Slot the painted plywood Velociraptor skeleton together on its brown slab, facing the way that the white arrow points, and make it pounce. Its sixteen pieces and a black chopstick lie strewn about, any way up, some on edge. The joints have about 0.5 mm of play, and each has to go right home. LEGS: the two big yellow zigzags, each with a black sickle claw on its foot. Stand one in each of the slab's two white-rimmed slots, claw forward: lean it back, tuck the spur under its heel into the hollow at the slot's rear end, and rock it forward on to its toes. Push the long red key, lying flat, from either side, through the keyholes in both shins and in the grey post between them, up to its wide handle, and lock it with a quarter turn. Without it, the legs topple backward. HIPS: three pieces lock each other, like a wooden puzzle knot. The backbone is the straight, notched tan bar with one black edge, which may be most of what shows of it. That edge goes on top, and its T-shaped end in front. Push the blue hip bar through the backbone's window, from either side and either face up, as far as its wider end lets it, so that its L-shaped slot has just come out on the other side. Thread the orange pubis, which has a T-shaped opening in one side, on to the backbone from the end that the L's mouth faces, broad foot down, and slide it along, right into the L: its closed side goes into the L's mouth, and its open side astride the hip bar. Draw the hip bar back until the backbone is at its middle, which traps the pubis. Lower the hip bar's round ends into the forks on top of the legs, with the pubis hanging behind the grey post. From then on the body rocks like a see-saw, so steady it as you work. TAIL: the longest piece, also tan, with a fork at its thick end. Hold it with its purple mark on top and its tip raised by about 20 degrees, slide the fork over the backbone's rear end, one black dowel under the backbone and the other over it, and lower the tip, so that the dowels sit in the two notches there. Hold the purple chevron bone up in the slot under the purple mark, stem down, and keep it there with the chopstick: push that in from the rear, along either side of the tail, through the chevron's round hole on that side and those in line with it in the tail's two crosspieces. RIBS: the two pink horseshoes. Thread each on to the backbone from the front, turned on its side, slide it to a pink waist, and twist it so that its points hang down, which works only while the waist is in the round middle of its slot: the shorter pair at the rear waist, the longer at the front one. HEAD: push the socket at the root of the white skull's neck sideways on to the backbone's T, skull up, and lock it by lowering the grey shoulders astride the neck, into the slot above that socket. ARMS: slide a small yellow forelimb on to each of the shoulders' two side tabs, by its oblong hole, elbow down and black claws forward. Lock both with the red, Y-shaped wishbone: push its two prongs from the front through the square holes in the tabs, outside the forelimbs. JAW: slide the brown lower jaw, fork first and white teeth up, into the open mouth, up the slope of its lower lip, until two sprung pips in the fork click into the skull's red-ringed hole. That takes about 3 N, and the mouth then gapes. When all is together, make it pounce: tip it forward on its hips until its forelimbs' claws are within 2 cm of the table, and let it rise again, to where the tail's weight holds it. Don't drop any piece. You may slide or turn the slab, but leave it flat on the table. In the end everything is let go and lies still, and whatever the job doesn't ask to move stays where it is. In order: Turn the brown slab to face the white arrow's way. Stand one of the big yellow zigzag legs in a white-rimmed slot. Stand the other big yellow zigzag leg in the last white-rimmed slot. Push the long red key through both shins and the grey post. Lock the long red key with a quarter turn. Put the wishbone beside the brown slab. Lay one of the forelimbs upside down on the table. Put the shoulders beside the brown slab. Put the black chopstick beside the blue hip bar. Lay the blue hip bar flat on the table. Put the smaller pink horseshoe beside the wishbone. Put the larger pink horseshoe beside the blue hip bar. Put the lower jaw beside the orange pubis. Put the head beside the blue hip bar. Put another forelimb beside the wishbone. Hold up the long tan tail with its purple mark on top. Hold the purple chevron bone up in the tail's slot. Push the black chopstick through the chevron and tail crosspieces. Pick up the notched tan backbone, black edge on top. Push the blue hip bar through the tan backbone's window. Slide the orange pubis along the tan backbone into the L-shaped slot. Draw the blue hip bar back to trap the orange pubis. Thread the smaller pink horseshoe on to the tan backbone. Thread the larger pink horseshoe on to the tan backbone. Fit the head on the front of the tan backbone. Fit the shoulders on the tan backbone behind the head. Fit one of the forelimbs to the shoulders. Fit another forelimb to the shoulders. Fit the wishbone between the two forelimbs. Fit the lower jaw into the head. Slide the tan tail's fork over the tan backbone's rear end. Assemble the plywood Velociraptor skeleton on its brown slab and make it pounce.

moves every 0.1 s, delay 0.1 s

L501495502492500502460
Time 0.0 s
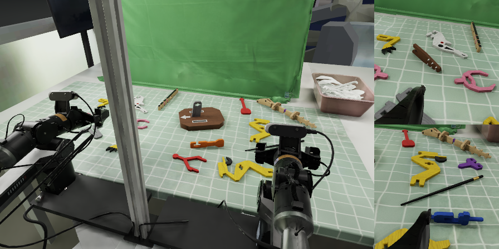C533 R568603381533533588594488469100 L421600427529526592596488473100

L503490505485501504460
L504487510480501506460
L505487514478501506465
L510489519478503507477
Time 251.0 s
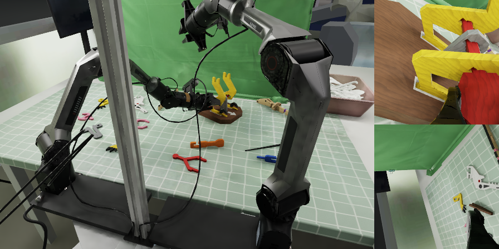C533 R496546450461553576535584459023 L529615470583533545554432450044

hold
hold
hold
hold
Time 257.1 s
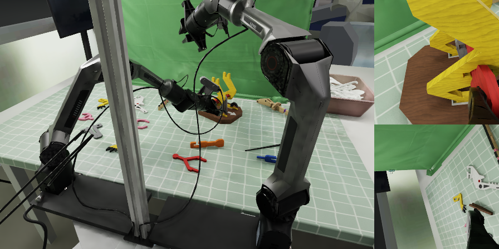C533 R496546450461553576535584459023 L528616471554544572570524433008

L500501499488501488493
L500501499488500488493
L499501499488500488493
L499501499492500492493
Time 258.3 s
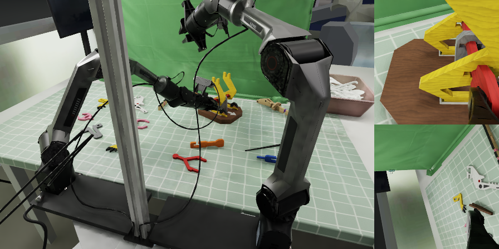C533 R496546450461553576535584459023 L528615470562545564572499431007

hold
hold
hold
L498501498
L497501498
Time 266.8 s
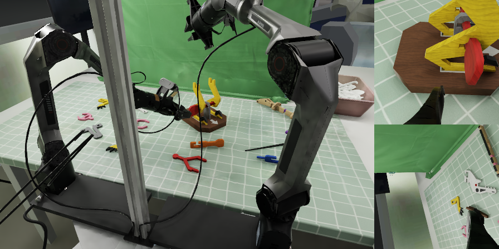C533 R503544447464553577539584461023 L497612449568552552561499421076

R542514497501500487500 L493515478490503512512
R542513496501500486500 L500514477492507512500
R542511496502500487500 L505511477494509511500
R542511494502500487500 L508507480496511510500
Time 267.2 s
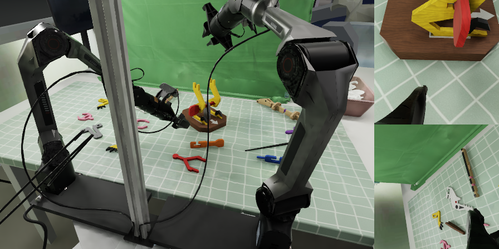C533 R518548446472556578550578462023 L494617441562566543558498419096

R542512492501499487500 L510505481498512510500
R541511492502499487500 L511504483498512509500
R540511491502499487500 L511505483499514510500
R540512489501500487500 L510506483499514510500
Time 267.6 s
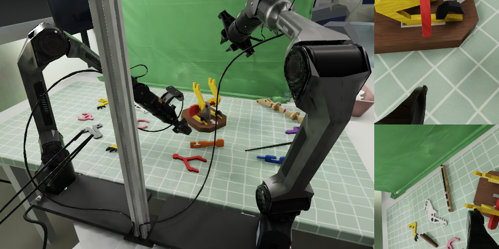C533 R532552444481559578561570463023 L497619435560573533548500413096

R539511489501500487500 L509508483499514510500
R539511487501500487500 L509508482499514510500
R539511485501499487500 L509508482499514510500
R538512484501499487500 L509507483499514510500
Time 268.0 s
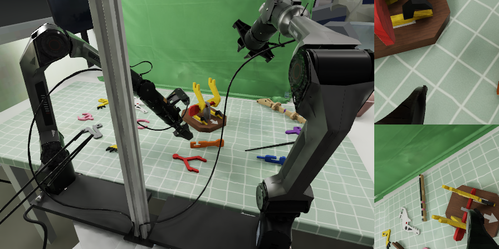C533 R546556439490561578571560463023 L499620429557579523534504406096

R537512482501499487500 L507507484500515510500
R536513481500499487500 L506507483500515510500
R535513480500499487500 L506506483500515509500
R533514479499499487500 L505506483500515509500
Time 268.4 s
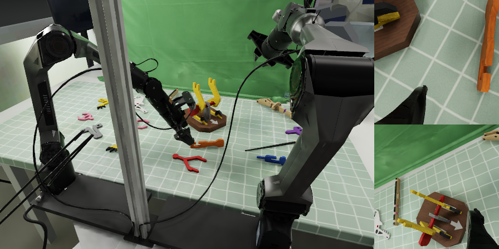C533 R559561433498563578579549463023 L502621423552584514519505402096

R533514477499500487500 L505505484501515509500
R532514477499500487500 L504505484501515509500
R531515475499500487500 L503505484500515509500
R529516474498499487500 L502505484500516509500
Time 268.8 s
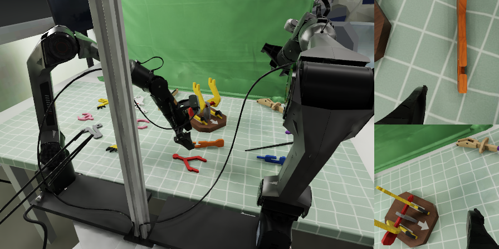C533 R570566425507564576585536462023 L503621417547588507503506400096

R528516473498499487500 L501505484500516509500
R526517472497499486500 L501504483500515509500
R525517471497500486500 L501503483500515509500
R524517470496500487500 L500503484500515509500
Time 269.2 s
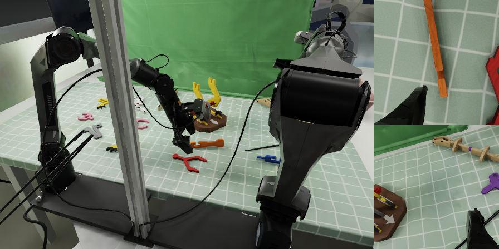C533 R579571415516566574590521462023 L504621412540592499486505401096

R522517472496500488500 L499503486500515508500
R517515475497500489500 L498503488500513508500
R513513479497500491500 L498503490500511507500
R511510483498500493500 L498503492500509506500
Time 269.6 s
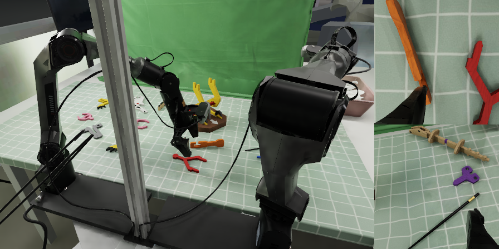C533 R586577405525567570592507461023 L504621407533594493471504404096

R509508486498500494500 L498503494500508505500
R507507489499500495500 L498503495500507504500
R504504494 L498503494500507504500
R502502498 L498502493500508505500
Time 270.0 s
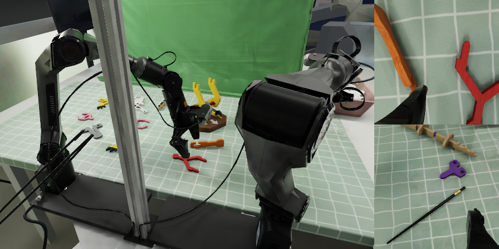C533 R589580400529567569592500462023 L504621404530595491464502407096

L498502492500509505500
L498502492500509506500
L498502492500509506500
L498502495500507505500
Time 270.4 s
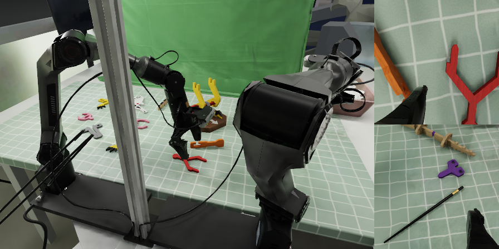C533 R589580400529566569592499462023 L504620402526596488456501410096

L498503498500505504500
L498504500500503503500
L498504501
L499503501
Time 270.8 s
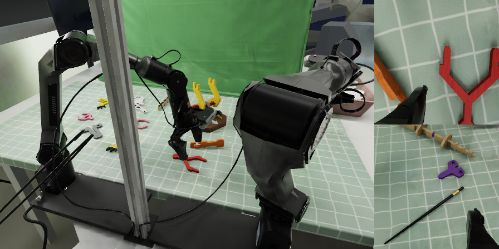C533 R589580400529566569592499461023 L504620400523596487452499412096

L499503501
L499503501
L499502501
hold
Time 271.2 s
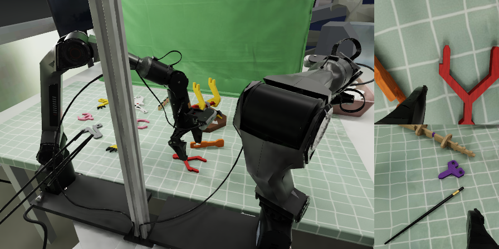C533 R589580400529566569592499461023 L503621400522597486452499413096

hold
hold
L502509499
L503518497
L503517497
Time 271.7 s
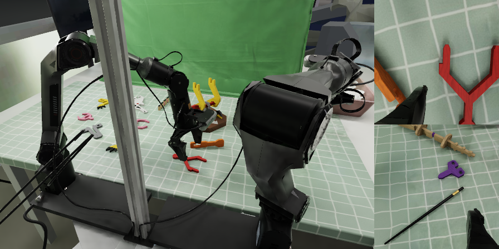C533 R589580400529566569592499461023 L503622400521597486451498413096

L503518496
L503516496
L503516496
L503514497
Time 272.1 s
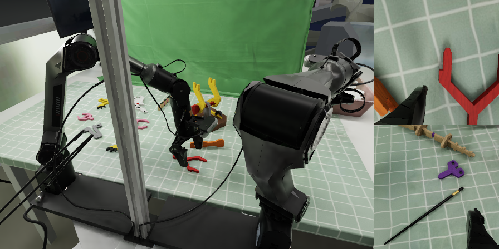C533 R589580400529566569592499461023 L504627400520597487451498413096

L503511497
L502509497
L502510496
L502510496
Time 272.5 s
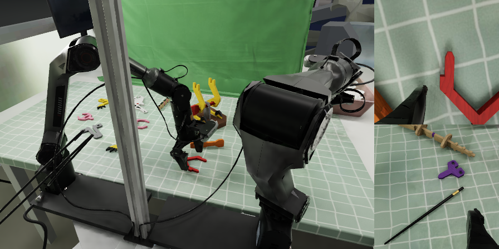C533 R589580400529566569592499461023 L505631400520597487450499413096

L502511497
L501508497
L501505497
L501502498
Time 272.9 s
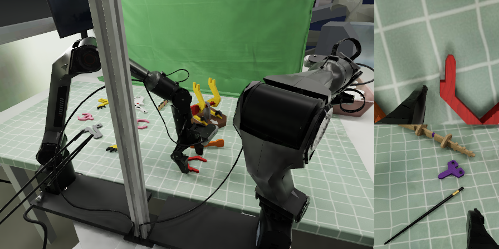C533 R589580400529566569592499461023 L505633399520597487450498413096

L501502498
L501502498
L501502498
L500502498
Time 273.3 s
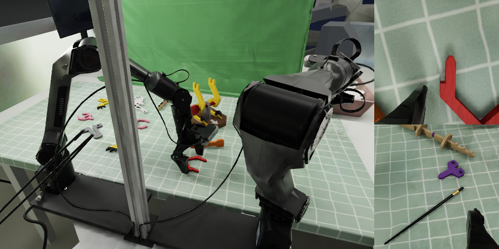C533 R589580400529566569592499461023 L505633399520597487451499413096

L499501498
L498501498
L498501499
L498501499
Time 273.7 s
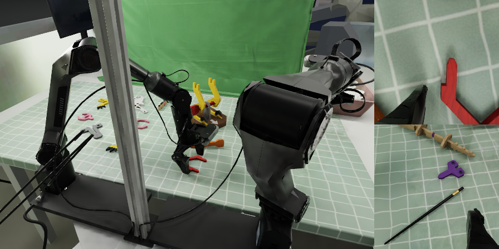C533 R589580400529566569592499461023 L506633399521597487451499413096

L498501499500500501460
L498501499500500501460
L498501499500500501460
L498501500500500501460
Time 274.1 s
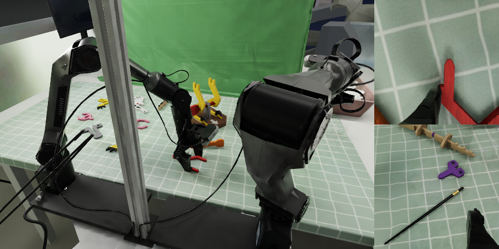C533 R589580400529566569592499461023 L506633399521597487451499413073

L499501500500500501460
L499501500500500500460
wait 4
L499488500
L500474501
L499470506499494500490
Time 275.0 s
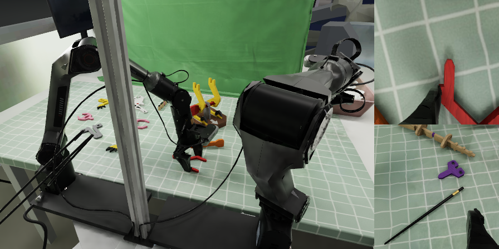C533 R589580400529566569592499461023 L505633399520597486451498413073

L500467511501487498490
L501471517502481497490
L500474521502477497490
L497478522501476498490
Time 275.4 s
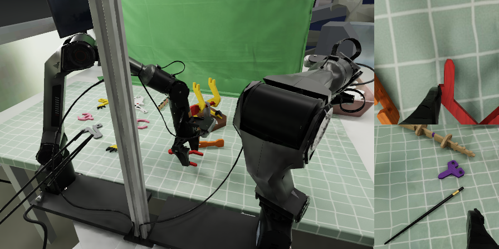C533 R589580400529566569592499461023 L503627400520597488463496407073

L495479522501475498490
L494482522501475498490
L495483522501475498490
L495486522501475498490
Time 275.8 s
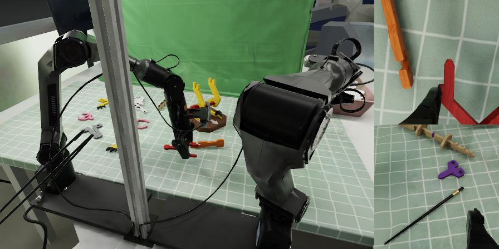C533 R589580400529566569592499461023 L500623405521597494488496401073

L495488522501475499490
L495489523501474499490
L495490523501474499490
L495491523501475499490
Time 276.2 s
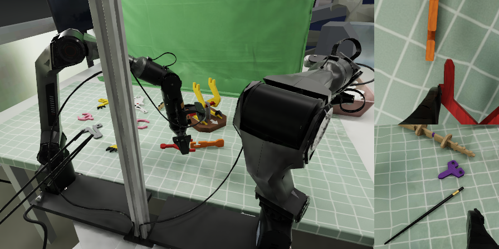C533 R589580400529566569592499461023 L497623409520598499516496401073

L495492522501475499490
L494493522501475499490
L494493522501475499490
L494494523501475500490
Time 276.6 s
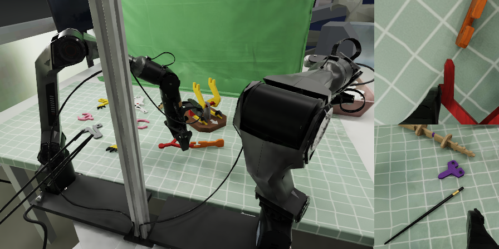C533 R589580400529566569592499461023 L495623414517598504542496409073

L494494523501475500490
L494495523501475500490
L495496523502475499490
L496496524502475499490
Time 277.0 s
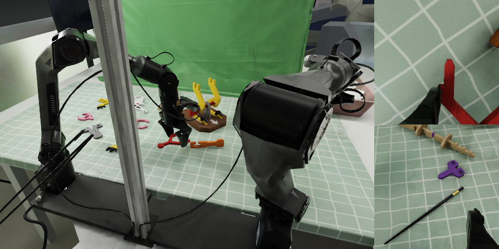C533 R589580400529566569592499461023 L491624419513599507565497424073

L496495524503475499490
L495496524503475499490
L495495524503475498490
L495495524504475498490
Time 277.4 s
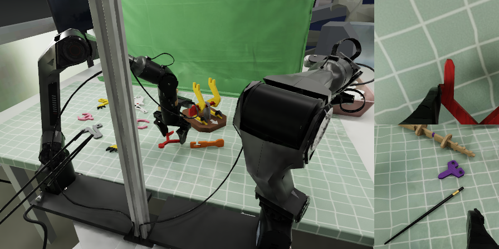C533 R589580400529566569592499461023 L488625424509599512583499444073

L495495523504475498490
L495495523504475498490
L494495523504475498490
L494495524505475498490
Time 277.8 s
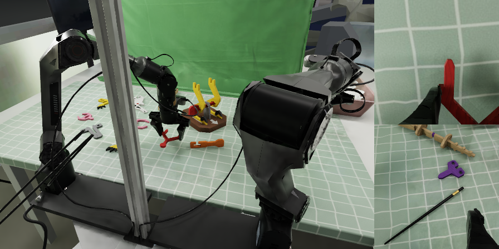C533 R589580400529566569592499461023 L485626429505599515595501468073

L494494524505475498490
L494494524505475497490
L493494524505475497490
L493494524506475497490
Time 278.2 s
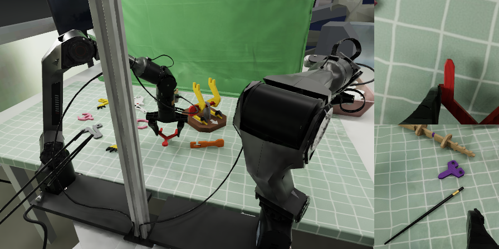C533 R589580400529566569592499461023 L482627433500598519600501495073

L494494523506476498490
L497493519505483498490
L500496514504490498490
L502499511503496498490
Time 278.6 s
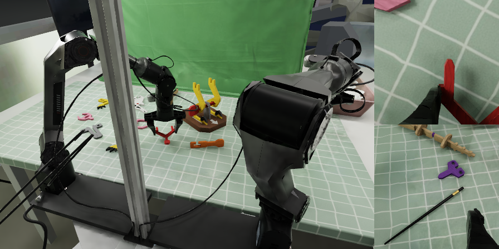C533 R589580400529566569592499461023 L479628437495597522598501518073

L503501510503498498490
L503502510503498498490
L504503510503499498490
L504503509503499497490
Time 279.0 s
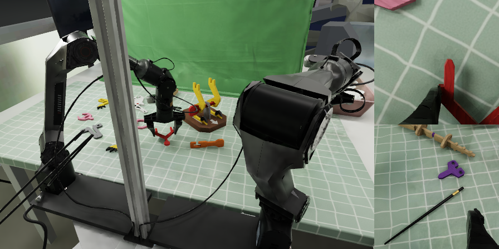C533 R589580400529566569592499461023 L478630438494597522598502520073

L504501509503499497490
L504498509503499497490
L504496509502499498490
L504495509502500498490
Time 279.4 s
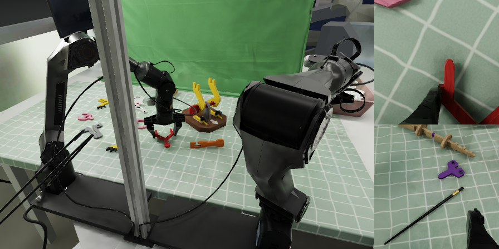C533 R589580400529566569592499461023 L478631438494597522598501521073

L504494509502500498490
L505494509503500497490
L505494508502500498490
L505495506
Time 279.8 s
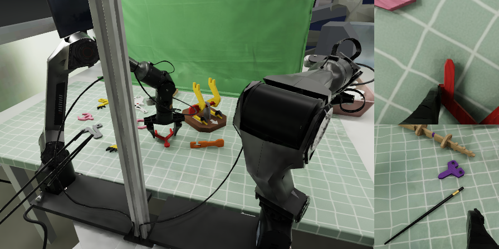C533 R589580400529566569592499461023 L478631439494597523598501521073

L503496504
L501498501
hold
hold
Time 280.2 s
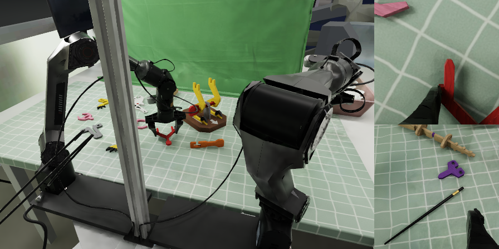C533 R589580400529566569592499461023 L479630440496597524598499521073

L500502500
L501505500
L501507501
L500509500
L500509500
L499508500
L498508499
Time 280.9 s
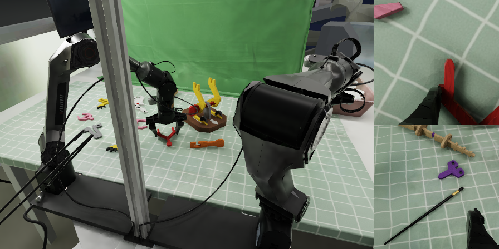C533 R589580400529566569592499461023 L480632441496597524598499520073

L498508498
L497507498
L497506498
L497505498
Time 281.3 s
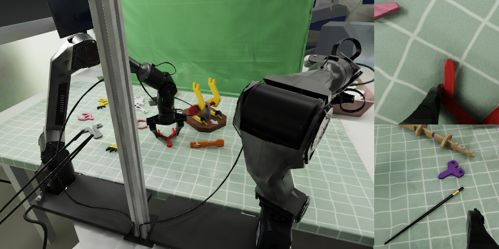C533 R589580400529566569592499461023 L480633441496597525598499520073

L497505498
L497505498
L497504498
L498502499
L500500500
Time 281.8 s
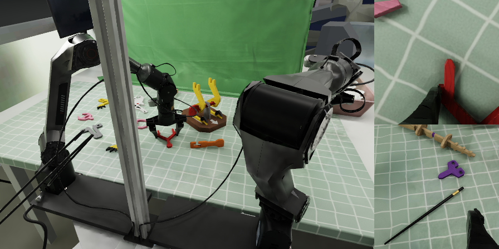C533 R589580400529566569592499461023 L480633440496597524598499521073

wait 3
L500500500500500500514
L500500500500500500511
L501500500500500500510
hold
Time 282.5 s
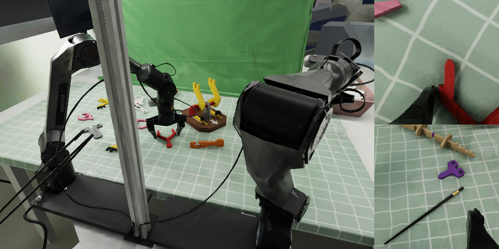C533 R589580400529566569592499461023 L480633441496597524598499521083

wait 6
L500487497
L500474495
L493466494499499500466
L488461493498499499466
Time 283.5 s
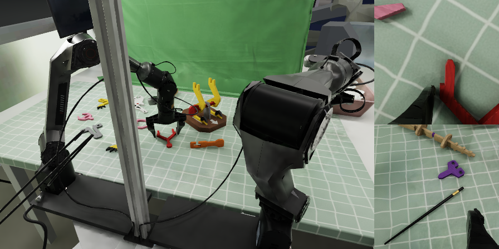C533 R589580400529566569592499461023 L479631441495597525598500521077

L475472492495498499479
L464483493492496499500
L455491494491495499500
L466495494493497500500
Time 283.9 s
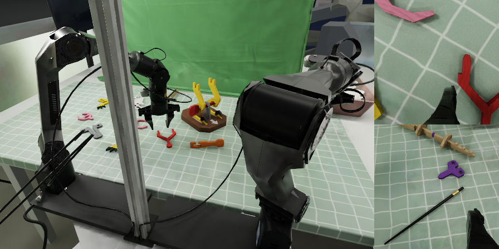C533 R589580400529566569592499461023 L472623439495598520597500524050

L468496491493497499500
L465496488492496498500
L461496486491495497500
L470496488493497497500
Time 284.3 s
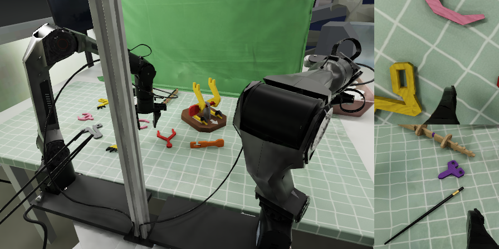C533 R589580400529566569592499461023 L460622438495599512596501529050

L475496487494498497500
L478497487495498497500
L480497486495497497500
L483497488496497497500
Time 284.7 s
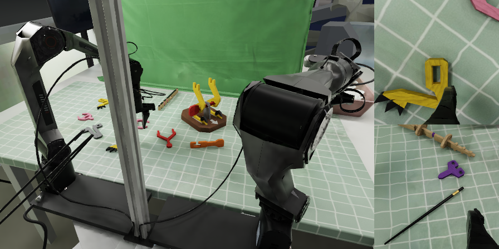C533 R589580400529566569592499461023 L452622435497600505595501532050

L487497489497498497500
L489498491497499498500
L490498492498499498500
L491497492498499498500
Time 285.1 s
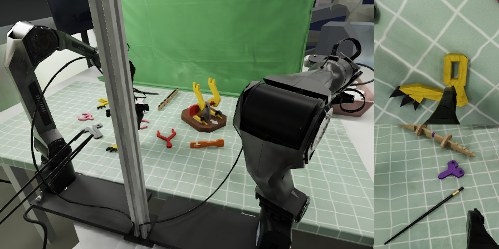C533 R589580400529566569592499461023 L447622432499600502594500534050

L491497492498499498500
L492497492498499498500
L494498493
L496498494
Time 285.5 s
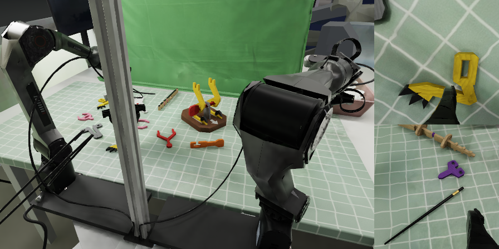C533 R589580400529566569592499461023 L445622431500600500594500535050

L498497495
L499497496
L499497496
L499497496
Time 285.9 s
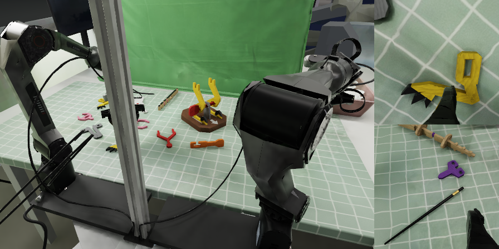C533 R589580400529566569592499461023 L444622431500600500594500535050

L499498497
L499499498
hold
hold
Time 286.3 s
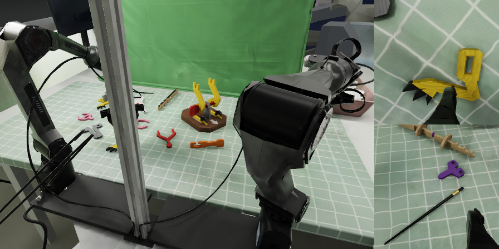C533 R589580400529566569592499461023 L444621430501600500594499535050

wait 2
L500510500
L500519500
L501518501
L503519503
